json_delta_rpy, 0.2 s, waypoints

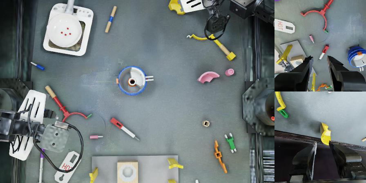R 355 -170 85, 20 20 -96, -42 90 10, 30. L -43 227 233, -8 -25 -96, 96 -28 -1, 24. Camera 0 7 849, 7 0 -100, 0 -100 0

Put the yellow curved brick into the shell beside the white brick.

{"right": {"position": {"x": 2.3, "y": 2.3, "z": -17.9}, "rotation": {"roll": -0.5, "pitch": 0.5, "yaw": 0.1}, "grip": 0.50}, "left": {"rotation": {"roll": 0.1, "pitch": 0.0, "yaw": 0.0}, "grip": 0.41}}
